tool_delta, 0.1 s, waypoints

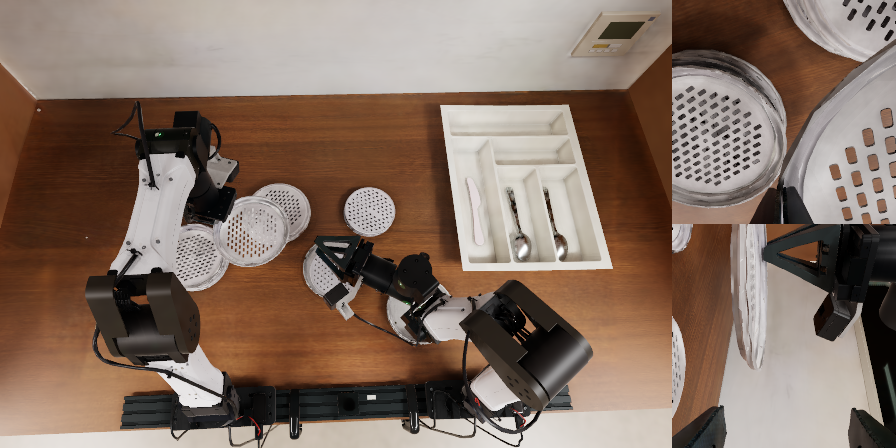R -12 750 242, -89 2 45, -1 -100 2, 49. L -222 768 305, 0 100 -5, 97 -2 -25, 3. Camera 931, 2 93 36, 100 -2 0

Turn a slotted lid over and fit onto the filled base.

R499500500500499500501 L521531469501505505497
